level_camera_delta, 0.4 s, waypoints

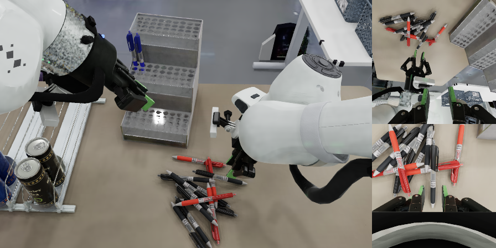R 126 651 417, -30 95 2, 7 0 100, 29. L -66 408 408, 52 82 25, -44 0 90, 33. Camera 719, 2 76 65, 100 -2 0

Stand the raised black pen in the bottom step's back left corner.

R492547501499501496499 L500500500500500500501
